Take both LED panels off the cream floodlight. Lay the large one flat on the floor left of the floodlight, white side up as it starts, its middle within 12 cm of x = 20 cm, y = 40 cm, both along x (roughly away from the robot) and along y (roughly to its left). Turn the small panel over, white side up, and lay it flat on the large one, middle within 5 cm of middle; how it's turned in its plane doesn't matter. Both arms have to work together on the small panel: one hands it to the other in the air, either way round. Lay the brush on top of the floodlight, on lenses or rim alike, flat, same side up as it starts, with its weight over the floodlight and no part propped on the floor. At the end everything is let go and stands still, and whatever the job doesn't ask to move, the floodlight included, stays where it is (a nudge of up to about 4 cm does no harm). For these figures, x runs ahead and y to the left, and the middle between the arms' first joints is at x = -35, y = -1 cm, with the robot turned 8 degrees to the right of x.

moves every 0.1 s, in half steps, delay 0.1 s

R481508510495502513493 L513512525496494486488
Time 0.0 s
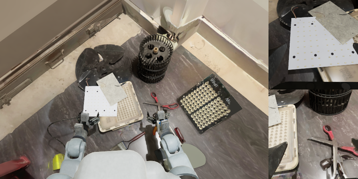C569 R539815336482559579598501521102e582754194 L437813332509558581600497491102e425758182

R460518520489504525492 L526524550491488473488
R472512519492504519494 L518518540494490481491e495524547
R474512521492504519491e501514530 L517518542496490480486e485518548
R462520520489504527493e502516540 L523530548491488475488
R474514517492502517494 L520520540494492481491
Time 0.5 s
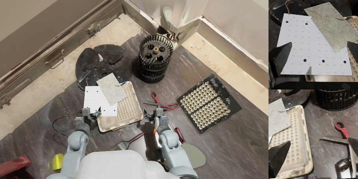C569 R531818340474561575596520518091e579757198 L442817341513561578598479500085e426763191

R471518515490504519491 L516520540494490481486e497516547
R458520521489504527492e496516539 L522528550491486473488e496518559
R472514519492504519494e516506536 L518520538494492483491
R476518519492502517491 L520522538494492483486
R458520521489504525492 L525530548491488473488e510514559
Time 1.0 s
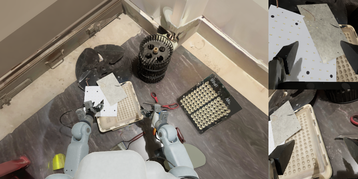C569 R524822344465561571592537513081e579760206 L446821351517562577592462510068e429767203

R472514517492504517495 L518518540494490481491e487508548
R474514517492504519492e516504536 L512522539492490483486
R462518522489504527493e521504548 L526528550491488475488
R476518517492502515494 L520520540494492481491e495504547
R471520515492502517491 L516524538494490481486e483502546
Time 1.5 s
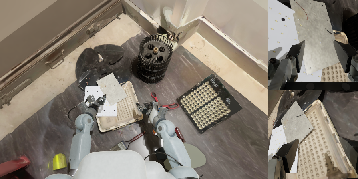C569 R515825349455558567582557505068e578763215 L453826363524562575579443522047e433770217

R458520521487504528492e498508540 L517532548491488475488
R472516517490504519494e514502539 L520522538492492481491
R476518519492502517491 L518522538492490481486
R460522518489504525492 L524528550491486473488e492496559
R469518515492504519494 L520520538494490481491e471494547
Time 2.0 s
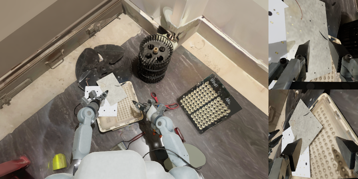C569 R506829353445554564569572498056e578764223 L458831374529561573564430533028e434771228

R471518515492504519491e506500538 L510528535492492485486
R464520522489504527492e508500551 L525532546491488475488
R474518517492500515495 L522520538494492481492e495492549
R473522515490502517491 L516526534492492481487e483490548
R458520519487504528492 L512540539491488477489
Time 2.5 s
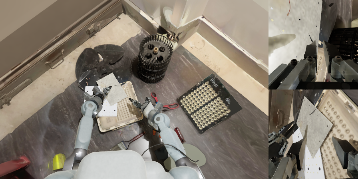C569 R498833358438548562554583490044e576766232 L464836384534559573546422542009e433769241

R471518515490504519494e498500538 L513528529494492483495
R483524514493504513494e511494541 L507538507495494487500e485490528
R485528512493502513495 L498542504495494487500e475490527
R479530508492502515500 L498550500493496491500
R487520505495502509500 L500530500495496494500
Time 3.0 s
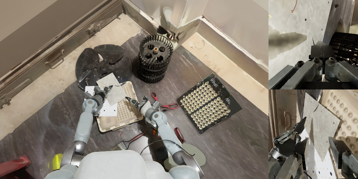C569 R491837362432541560539590482034e573766240 L465844389538557572531418548000e431767250

R492520503497500506500e507494527 L500518500
R492520503497500508500e511492531 L502510500e477494511
R500526504496500504500 L500510500e471492511
R500524502496500502500 L498512498
R496518502496502504500 L500510500
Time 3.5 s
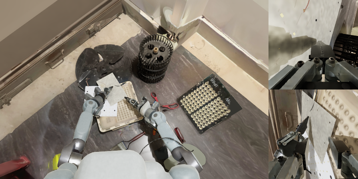C569 R489841363430539560533592480034e572766245 L465848389538558572528418550000e428765253

R492514501497502506500 L500510500500500498500
R492516501497500506500e505494524 L500508500
R496512500e511492525 L502510498e483494508
R502510502 L502508496e483494506
R504504500 L497508494
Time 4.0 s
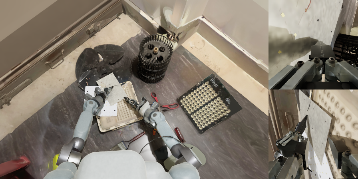C569 R488844363428537559529593478034e571765250 L466849390539557573527418550000e427764255

L497508494
L497508494
L497508494
L498508496
L498506496
L498506496
L497506494
R500510500 L497510494
R500520500 L497514494
R498526498 L497516494
R496524498 L497520494
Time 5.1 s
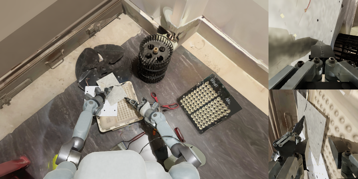C569 R489847363429537559529593478034e571765251 L466849390539556573528417549000e426764255

R487516507 L499518492
R479510514 L499516490e485496506
R473510513e489494529 L501514490e482494504
R475508513e491494531 L501514490
R475510511 L499512490
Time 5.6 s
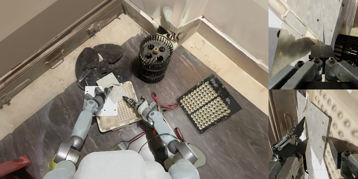C569 R485848367428536560528593478032e567765256 L466850390539556573527417549000e424763257

R475508515 L499512490
R473508513 L499512490
R473508513 L499514490
R471508513 L501514488e486496504
R469508513 L503514488e484494504
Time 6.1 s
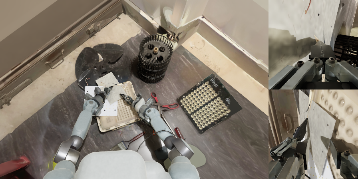C569 R480848371429536560528593478032e563764262 L465850391539556573527417549000e423763256

R479504506500500500489 L498484480496502502514
R486498500502500502490e504494514 L493456473496502502509
R492492497502500504492e511494511 L489430475500500500507
R496494500 L497444494
R498490502502498502487 L492456483508502495500
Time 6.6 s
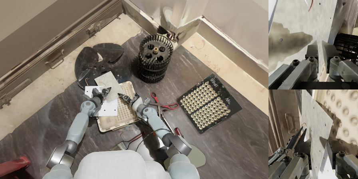C569 R476848373428535560527594478022e561763265 L462844385538559571529419552009e415763249

R496486504502500504488 L475470456510502495505
R496486504502500504492 L465476454510500495505
R496486502502500504488 L473482453509502493507
R496486502504500504489 L472484451511502493505
R498486502504500504495 L457496440511502495500
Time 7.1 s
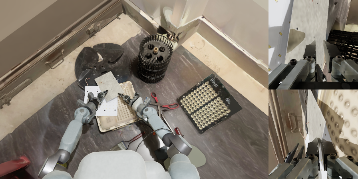C569 R475845374427531561525595481004e561763266 L456839375541552575526415546014e408763238

Re509496507 L478496464508502495500
R502498496e513494507 L478496464508502495500
R502494496500498500500 L473488457511502493500
R500490496 L455502439510502495500
R500496496500500502499 L476498464506500497500
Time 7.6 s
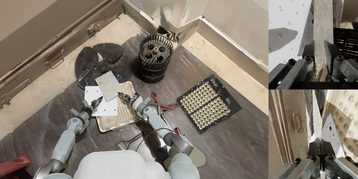C569 R475842374427529562523596482002e563762266 L449839364544546577523411539016e401761227

R503484492502500502499 L478494466506500495507
R509472491 L473488457511502493507
R509458491502498504500 L455500439511502495505
R502466498 L472504461506500497500
R504468498 L474502463506500495505
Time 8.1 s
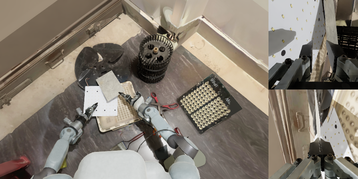C569 R477837373426527562522596484001e569762263 L440840351547538580520407532022e396757218

R510464495502496504500 L469490457509502493505
R517456494503496506500e540490494 L453504439510502495500
R510468497 L470502463506500497500e496494478
R505472493502496502500 L474504463506500497500
R507466491502494504500 L469494455509502493500
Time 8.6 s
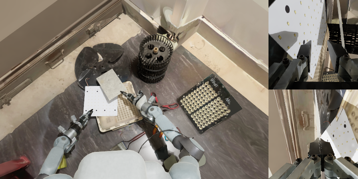C569 R480830372425525561520597485001e576760261 L433840340549532581517405527026e393755212

R515458494502496504500 L457504438509502493500
R510470497 L468504463
R508466495502496504500 L479514470504500498506
R511462493503496506500 L483512472508500495506
R518460498504496504500 L478520468
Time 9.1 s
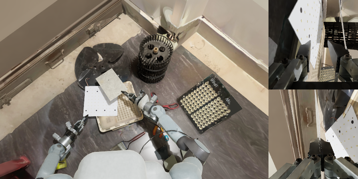C569 R483822370422523558519597487001e582759260 L425840329551523583513403519029e391753209

R508474497 L488512483
R500486498 L496510498
R498492500 L502514504
R500496500 L503516506
R500496502 L503514506
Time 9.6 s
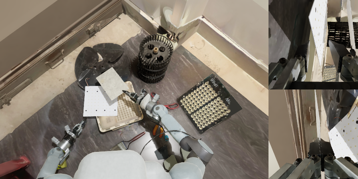C569 R485818369421521557518598489001e585757259 L423846325551523583513403519032e393755211

R500496502 L501512506
R500496502 L503510506
R500496502 L503508506
R500496502 L505508506e503506524
Re505494510 L505502506e500502518
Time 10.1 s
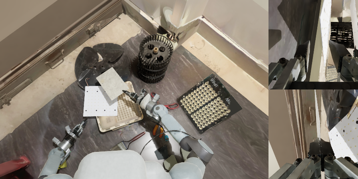C569 R485818369421521557518598489001e585757259 L423850325551523583512403519032e395757214

Re505494510 L503498506
L499494506
L499492506
L501492506
L501492506
L501492506
L501492506
L501492506
L503494506
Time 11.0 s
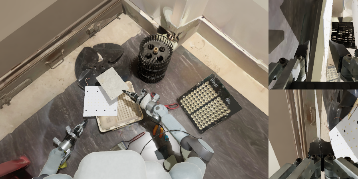C569 R485818369421521557518598489001e586756260 L423850325551523583512403519032e395757216

L500496504
L500496504
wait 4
R501492494508498497500 L510502517502502500500
R501484488515494492500 L522504534
R500480482517492490500 L529502545
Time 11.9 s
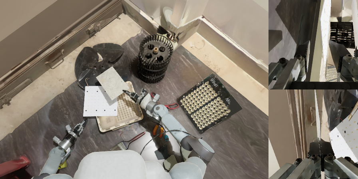C569 R485817369420520557519598493001e587756260 L424850328552521583512402517032e396757218

R498480480517492490500 L531506541
R498480480519492490500 L529506541
R498480480519492488500 L529506541502502500500
R498480480517492488500 L521498530504502498490
R498478480517492490500 L512492519502500496490
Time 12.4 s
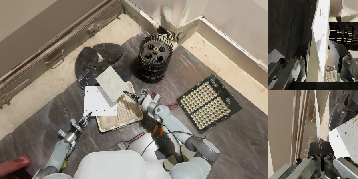C569 R486812366419519556528596509001e591753259 L430850338552520583512402516032e400760225

R498480480517492490500 L505486506502498496484
R500480480517492490500 L504478504503500494489
R500480480519492490500 L504478500503500494487
R498480480519492488500 L500476500503500494492
R498480480517492488500 L502476500503500494488
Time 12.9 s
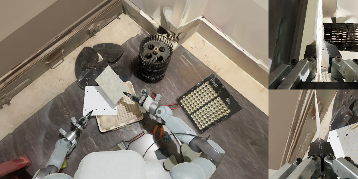C569 R487807362417518553537589527001e597750258 L432846341553516583508401514010e400760226

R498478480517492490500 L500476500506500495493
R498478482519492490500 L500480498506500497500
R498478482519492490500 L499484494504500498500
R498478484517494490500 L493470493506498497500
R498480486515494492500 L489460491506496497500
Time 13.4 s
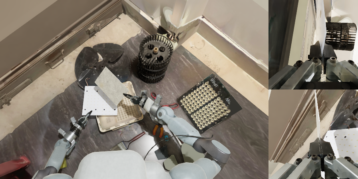C569 R487802358416518551543579543001e602746257 L431841340553511584504401511002e399759223

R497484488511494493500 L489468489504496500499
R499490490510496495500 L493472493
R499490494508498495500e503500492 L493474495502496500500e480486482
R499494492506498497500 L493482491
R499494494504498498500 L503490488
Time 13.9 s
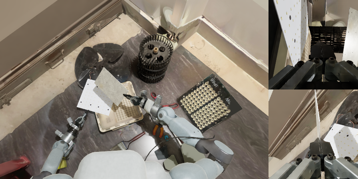C569 R487799356415518549546573551001e604745257 L428834339550509586504400508000e395757217

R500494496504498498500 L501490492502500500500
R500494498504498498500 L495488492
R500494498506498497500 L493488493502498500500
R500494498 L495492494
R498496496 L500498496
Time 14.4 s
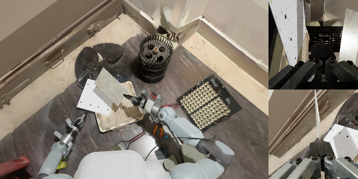C569 R487798355415518549546570555001e605744256 L427830337549508587504400507000e392755214

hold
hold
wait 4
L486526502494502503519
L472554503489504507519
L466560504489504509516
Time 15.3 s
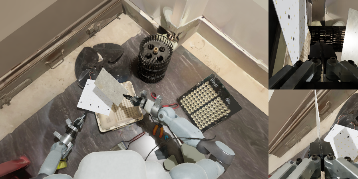C569 R487798355414518549546569555001e605744256 L425833337550511586505401509009e392755216

L470560505489502507520
L475562507489504507516
L481550506492504505512
L491538513
L506536515
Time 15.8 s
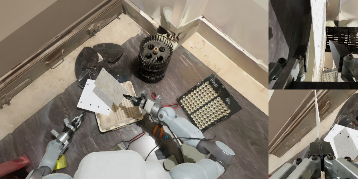C569 R487798355414518549546569555001e605744256 L419847338552520583512402517033e395757226

L509522511
L507510513
L510502517
L519500522
L514500515
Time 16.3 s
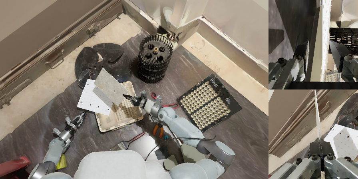C569 R487798355414518549546569555001e605744256 L420850341552521583512402517034e398759232

L509502511
L509502511
L511502513
L512500515
L511500513
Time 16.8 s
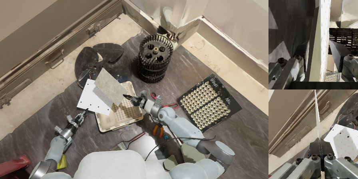C569 R487798355414518549546569555001e605744256 L422850344552521583512402517034e400760234

L511500509
L506502503
L504502502
L504500502e492496503
L506498501e492496501
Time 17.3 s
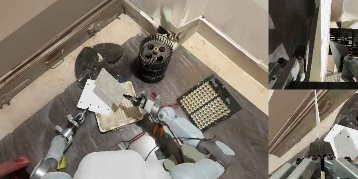C569 R487798355414518549546569555001e605744256 L423851346551521583511402517034e401760235

L504500500
hold
hold
hold
L502498502
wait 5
L512500515500500500494
L521502528500500500494
L524498532500500500489
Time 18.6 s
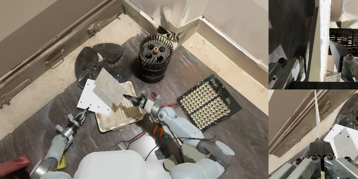C569 R487798355414518549546569555001e605744256 L425851348552521583511402517032e401760237

L515498527500500502492
L506490515504500500486
L505484510506500497490
L500486500506500499488
L498482500508500499492
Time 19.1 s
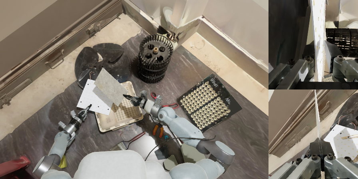C569 R487798355414518549546569555001e605744256 L428848352552518583511402515014e403760240

L498480500508500497488
L496482500506500497493
L496484498
L494480497502500500500
L486466485504496498500
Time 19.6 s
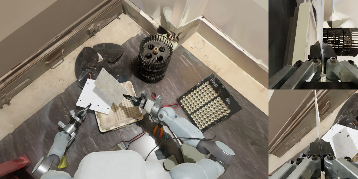C569 R487798355414518549546569555001e605744256 L428843353553513584509401509002e401760238

L478450480504492496500
L477436476504492496499
L481430478506494495499
L493452489504498496499
L500480498
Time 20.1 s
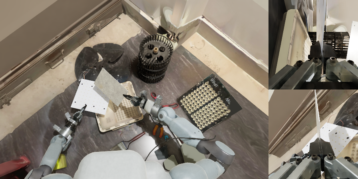C569 R487798355414518549546569555001e605744256 L423832347548510587506401508002e393756224

L502492502
L498494502
L498494502
L496496502
L496496500
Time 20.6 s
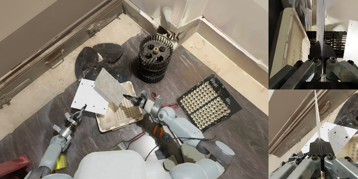C569 R487798355414518549546569555001e605744256 L423831347549509587505400508002e392755222

L496496500
L496496500
L496496502
L496494502
L496496502
L496496502
L496498500
L496498500
L496498500
L498496502
L498496502
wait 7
R496500498510496495500 L472500483498492500499
R491500495519494490500 L446500468494484499499
R489500493521492490500 L435502457492480499499
R494500497513494495500 L467498473496490498499
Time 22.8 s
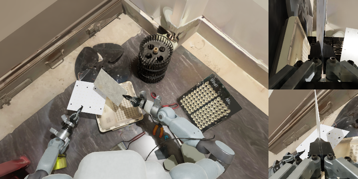C569 R486798354414518548547562562001e605744256 L415831344542512590504401511002e390753217

R494498499513494495500 L469496475496490498499
R492498497519494492500 L453496471494484497499
R485498494521492492500 L437500459492482499499
R489500495511496495500 L467500473494490499499
R490498497513496495500 L465498476496490498499e500490466
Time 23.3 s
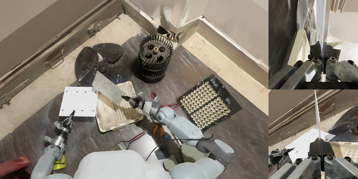C569 R484798352413517545548549573001e605743258 L403831336530516594501401517002e387749207

R489498495519492492500 L452496469494484499499e501488458
R487498493521490492500 L437500459492480499499
R492498499513496495500 L467498473496490498499
R490498499513496495500 L465496476496490498499
R487498495519492492500 L450496469494484497499
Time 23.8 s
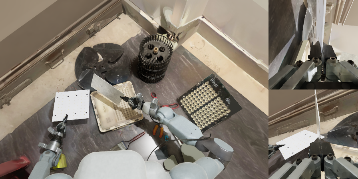C569 R482798351411516543546535582001e604743259 L392830330519521596497402521002e386745199

R485498494521492490500 L435500459492480499499
R492498499513496495500 L465498474496490498499
R489496495517494494500 L467510477496492498499
R485498494527490489500 L455524473494486499499
R487500495519492492500 L459524474494488501499e514506484
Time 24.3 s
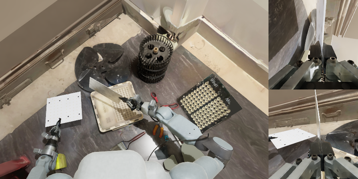C569 R480798350410516540543516589001e604743261 L380831323507525597493404525002e385742194

R488498497517494492500 L484544484496494500499e527526505
R487498495523492489500 L495562494
R485496494521492492500 L498564498
R483496494525492489500e494506503 L496560498
R481498492531488487500 L496556500496500500499
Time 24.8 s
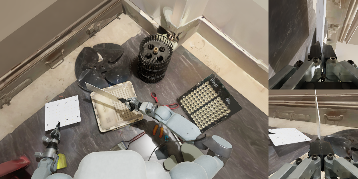C569 R477798348409517537537494593001e603742263 L377843320503527596492404527002e390748196

R479494492533488486500 L498556498484502504514
R481496494533488486500 L498552498475504509511
R477502488533488488500 L500544500469506511521
R472510485533488490500 L504540502467506512515
R470520483533488490500 L507526489467506510517
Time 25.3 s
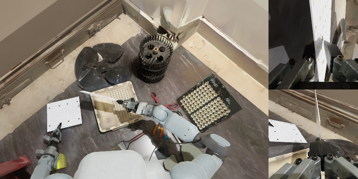C569 R472798345407518532524463590001e602743264 L375856320502545589499411546019e390749200

R468526483535488492500 L507518475468504505510
R468526485535488492500 L507506457482502502505e491478469
R468530483533488492500 L506500447492502501500e500482462
R470528485533488492500 L503500435
R468528483533488492500 L501494437
